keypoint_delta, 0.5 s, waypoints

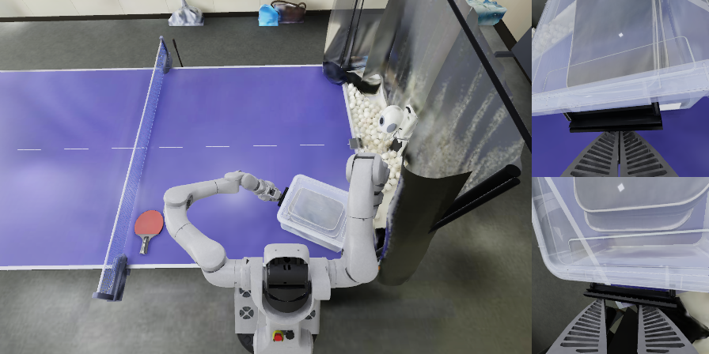R 469 1335 425, 5 91 -41, 46 34 82, 47. L 62 1405 618, 55 83 8, -39 34 -85, 0. Camera 1517, -1 88 47, 100 2 0

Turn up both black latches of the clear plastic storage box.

R501499500497498496501501503 L491476505501499500501499500
